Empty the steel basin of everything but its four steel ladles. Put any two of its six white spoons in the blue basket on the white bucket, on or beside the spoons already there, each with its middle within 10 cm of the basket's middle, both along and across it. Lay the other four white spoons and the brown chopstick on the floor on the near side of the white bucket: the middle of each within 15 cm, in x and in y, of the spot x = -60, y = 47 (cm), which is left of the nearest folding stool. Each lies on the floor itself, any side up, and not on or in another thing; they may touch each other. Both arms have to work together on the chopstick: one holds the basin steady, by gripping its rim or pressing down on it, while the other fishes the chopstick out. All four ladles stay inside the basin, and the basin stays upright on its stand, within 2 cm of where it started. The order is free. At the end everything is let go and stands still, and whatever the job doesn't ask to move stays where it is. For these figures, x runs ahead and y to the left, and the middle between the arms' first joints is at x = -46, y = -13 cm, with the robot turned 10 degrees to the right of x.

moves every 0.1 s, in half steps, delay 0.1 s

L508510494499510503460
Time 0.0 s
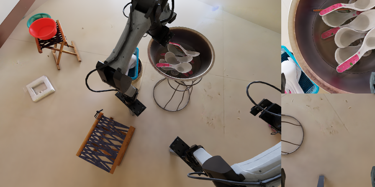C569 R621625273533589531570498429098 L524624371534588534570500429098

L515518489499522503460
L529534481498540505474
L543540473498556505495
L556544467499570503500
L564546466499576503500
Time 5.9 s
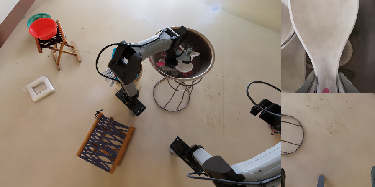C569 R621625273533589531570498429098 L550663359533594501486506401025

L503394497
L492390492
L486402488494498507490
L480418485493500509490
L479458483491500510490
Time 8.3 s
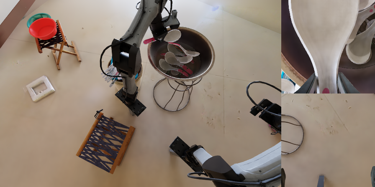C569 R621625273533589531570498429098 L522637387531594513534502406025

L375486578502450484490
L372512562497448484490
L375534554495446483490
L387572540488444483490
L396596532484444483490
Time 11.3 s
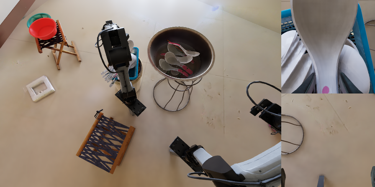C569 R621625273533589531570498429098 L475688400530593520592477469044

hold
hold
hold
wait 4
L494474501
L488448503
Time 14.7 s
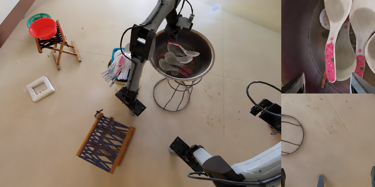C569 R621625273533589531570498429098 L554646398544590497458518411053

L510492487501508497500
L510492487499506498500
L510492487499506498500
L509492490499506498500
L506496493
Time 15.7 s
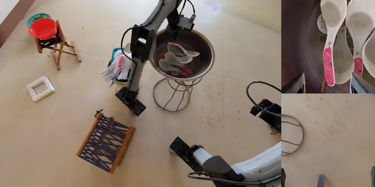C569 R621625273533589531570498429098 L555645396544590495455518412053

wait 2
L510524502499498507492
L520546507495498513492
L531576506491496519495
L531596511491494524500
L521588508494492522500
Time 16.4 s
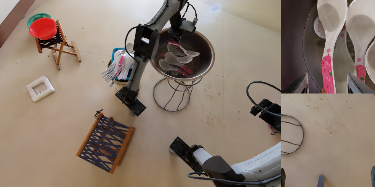C569 R621625273533589531570498429098 L561654395539591489452510413046

L513572510498492516500
L506554508501492513500
L502544510502492510500
L499538509501494508500
L497536508501494508500
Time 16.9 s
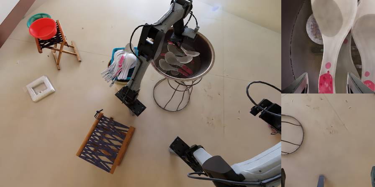C569 R621625273533589531570498429098 L564663395535593488453506412046

L494528507501494508500
L492522508501494508500
L492518508501496506500
L492518506501496506500
L492516506501496506500
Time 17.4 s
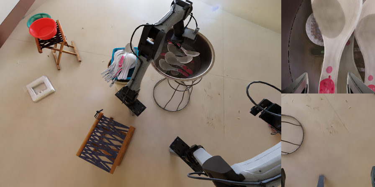C569 R621625273533589531570498429098 L565665395534593487453505412046

L492514506502496506500
L492514506501496506500
L493510503502496506500
L495502504
hold
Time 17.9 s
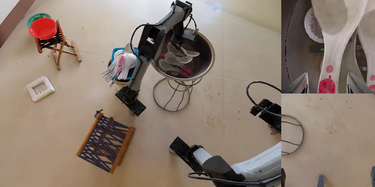C569 R621625273533589531570498429098 L564667396531594489455504411046

L500496500
L502494499
L501494497
L501494497
L501494497
L501496497
L499496498
L499496498
L500494500
L500492500
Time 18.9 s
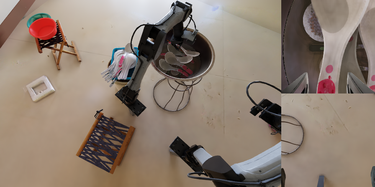C569 R621625273533589531570498429098 L563668396531595489455504411046

L500492500
L500492500
L501492502
L501492502
L500492500
L500492500499502498463
L501494502499502498463
L501494502499500498480
L508496509503498497487
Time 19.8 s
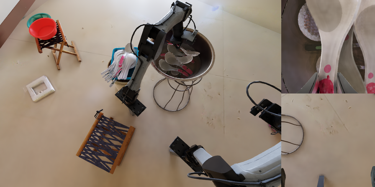C569 R621625273533589531570498429098 L563667395530595487454503411021

L508498508503498497488
L508498508503498497488
L506478508
L506458508
L502430504505498491490
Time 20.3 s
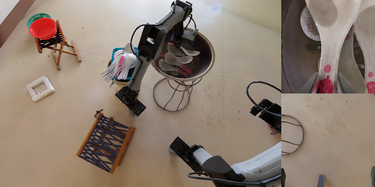C569 R621625273533589531570498429098 L564663396532594491454507411021

L491426489503500492490
L476426469501500493490
L470406461506502489490
L471394463511502484490
L472400466511502484490
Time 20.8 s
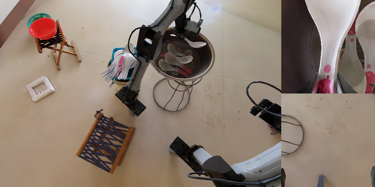C569 R621625273533589531570498429098 L564648396540592500456519412021

L479444476503502492490
L485486485
L488512488491502504490
L489518490491502504490
L489518490491502504490
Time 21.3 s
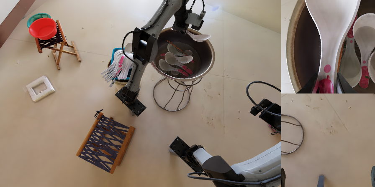C569 R621625273533589531570498429098 L562636394547588506458528414021

L489518490491502504490
L492516491493502503490
L494510492494502502490
L498506494
hold
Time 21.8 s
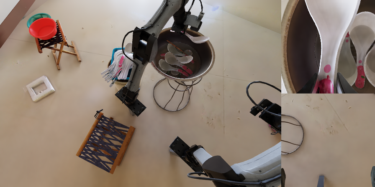C569 R621625273533589531570498429098 L561638393545589502457524413021

hold
hold
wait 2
L475496508503490501490
L451494517503480503490
L412486534507464501490
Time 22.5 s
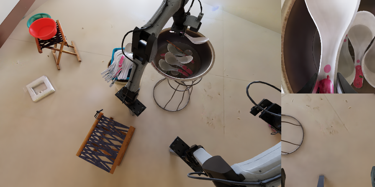C569 R621625273533589531570498429098 L558639392544590501458522412021

L387478551512452502490
L365476560515440504490
L356478566516436506490
L351484560515432509490
L347486555516432511490
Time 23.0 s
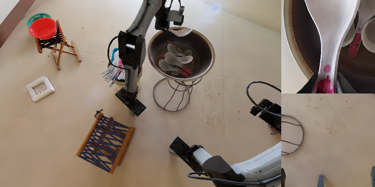C569 R621625273533589531570498429098 L531635400540590520491526404021

L344486543514432512490
L340484534514430512490
L339488521512430512490
L340496512511428515490
L352522505509428516490
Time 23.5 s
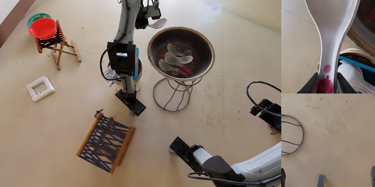C569 R621625273533589531570498429098 L499632402522590538531531410021

L362546503509428516490
L383584502509426516490
L398604507512426517490
L417620514514428518490
L427622523517430519490
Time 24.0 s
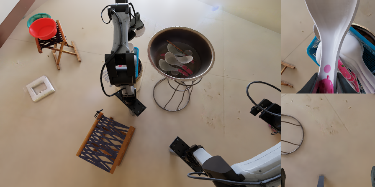C569 R621625273533589531570498429098 L479653394498593537562530428021

L437616531521436519490
L446610536523444518490
L457586542524454516490
L467568545523464514490
L477548547521474513490
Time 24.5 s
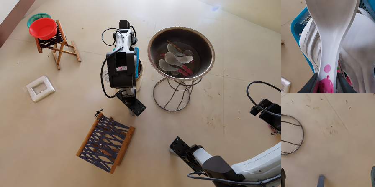C569 R621625273533589531570498429098 L472676391482592535577535447021

L484540539517480510490
L486528534515484509490
L489522529511486510490
L489518524508488509490
L489516520507490510490
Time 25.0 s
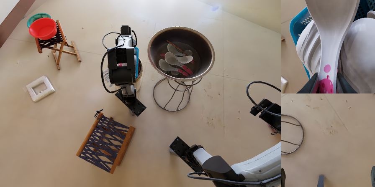C569 R621625273533589531570498429098 L471684394478590539581539456021

L487510516506492508490
L489508516504492509490
L489506516504494509490
L490506513504494509490
L490506513504494509490
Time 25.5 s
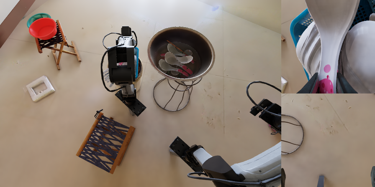C569 R621625273533589531570498429098 L471685395477589540581540457021

L491504510501494508490
L494502507502496504490
L495498504
L497496503
L499496503
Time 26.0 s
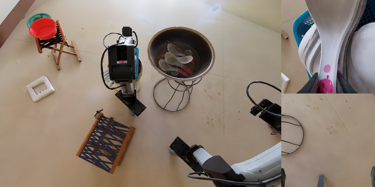C569 R621625273533589531570498429098 L470686396473588540581543459021

hold
hold
hold
L500498500500500500521
L500498500500500500521
L500498500500500500516
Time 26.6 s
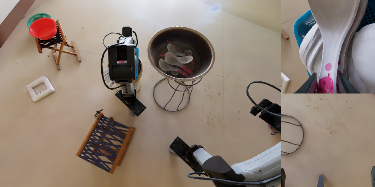C569 R621625273533589531570498429098 L469685397472587540580544460040

hold
hold
hold
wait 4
L510474493
L519448489
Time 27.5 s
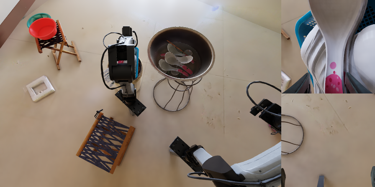C569 R621625273533589531570498429098 L469685396472588539581543460040

L523408492498514496507
L522378499501528491507
L540374502494546487500
L565388498487562486500
L602412489480574485500
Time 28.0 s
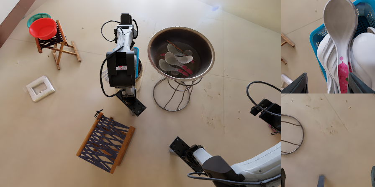C569 R621625273533589531570498429098 L475661399484587546576541449047

L625428483475578482500
L649442477472582481500
L655450475472582481500
L655460460471580484500
L652464448474578485500
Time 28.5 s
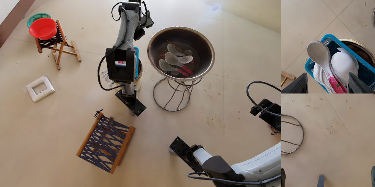C569 R621625273533589531570498429098 L501644399513592538546528416047

L648482425472578486500
L642496406471576489500
L631510385470576491500
L623518375471576493500
L606522376472570495500
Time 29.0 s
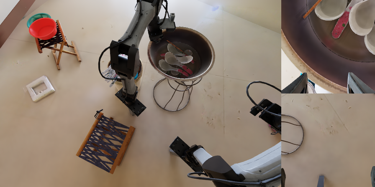C569 R621625273533589531570498429098 L528641383531594513501513401047

L595524383473564494500
L574524403477552497500
L557522421481544495500
L540522441484532498500
L532520453486526497500
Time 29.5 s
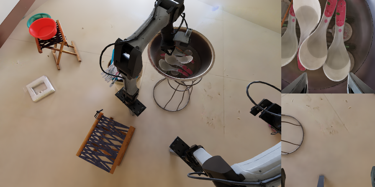C569 R621625273533589531570498429098 L542642366534594494471504404047

L521520467487518499500
L513520479489512500500
L509518485491508499500
L508518488492506501500
L508518488492506501500
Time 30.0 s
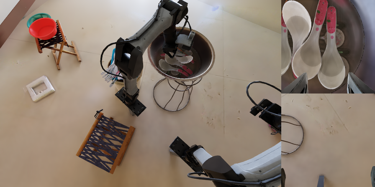C569 R621625273533589531570498429098 L544643363534594490465502406047

L509516490491506499500
L507514491494506501500
L504510494496504500500
L503504497
hold
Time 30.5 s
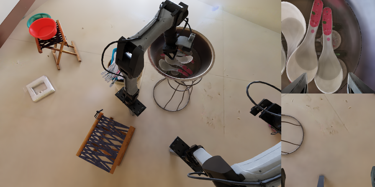C569 R621625273533589531570498429098 L545645361533593485463499407047

hold
hold
hold
L510522498503500507492
L519542494507498517492
L532578488511496530495
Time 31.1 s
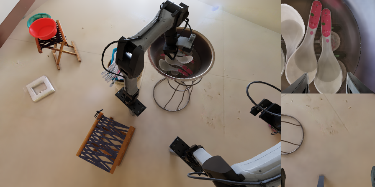C569 R621625273533589531570498429098 L547647359531594484460498408040

L538602492517492540500
L532608504518488536500
L523602514520486526500
L513578525519484514500
L510558528518486505500
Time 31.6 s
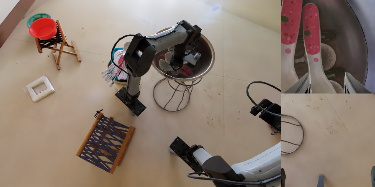C569 R621625273533589531570498429098 L552667354511598487460492409040

L511540526513490501500
L509532520512494502500
L505524517510494502500
L502520514508494503500
L499514513508494503500
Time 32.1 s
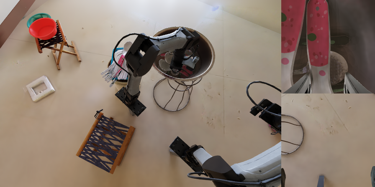C569 R621625273533589531570498429098 L554673355512599490462495408040

L497510514508496503500
L497506512506496504500
L497504512506496504500
L494504511506496504500
L494502511506496504500
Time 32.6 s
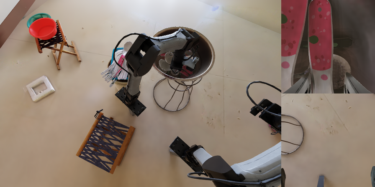C569 R621625273533589531570498429098 L555674356512599491462496407040

L495502509506496504500
L496502506
L497500503
hold
hold
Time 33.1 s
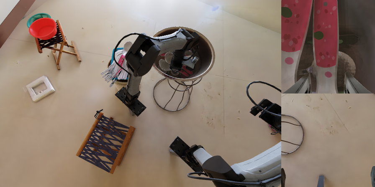C569 R621625273533589531570498429098 L554675357511599494464498407040

hold
hold
L499500498497500499469
L499500498497500499469
L500500500497500499484
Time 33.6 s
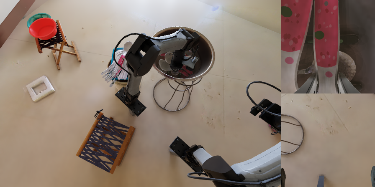C569 R621625273533589531570498429098 L554675357511599494464498407024

L500500500497500499485
L500500500499500498485
L501500497499500498485
L494476496
L488452492
L486410493503500492490
L491368493508502483490
L497332497515500474490
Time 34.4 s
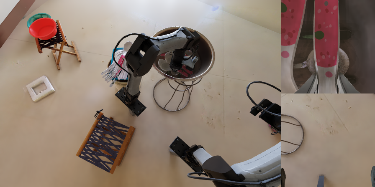C569 R621625273533589531570498429098 L553668356510599494464498407024

L497318497517500469490
L491338495515500474490
L486364493510500478490
L483416492506500489490
L483452492502500495490
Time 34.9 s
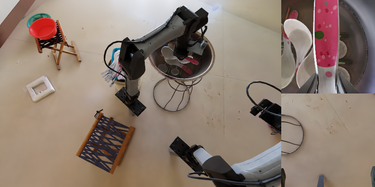C569 R621625273533589531570498429098 L554641357527596503465513407024

L486474493
L492476497
L498474501503502492490
L501474502505502491490
L501476502505500491490
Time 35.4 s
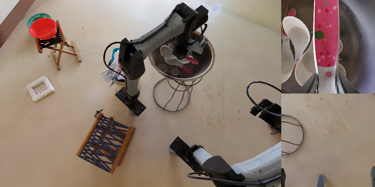C569 R621625273533589531570498429098 L553640356526597502465511407024

L500482500504500494490
L500488500
L501494502
hold
hold
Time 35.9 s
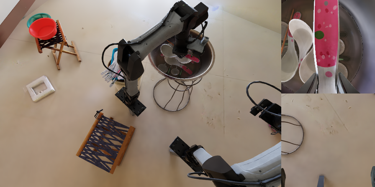C569 R621625273533589531570498429098 L553637356528596503465514407024

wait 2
L482502525500492500490
L462502549500482500490
L433502583498468501490
L415502600499460503490
L400504606497456503490
L394504607497456503490
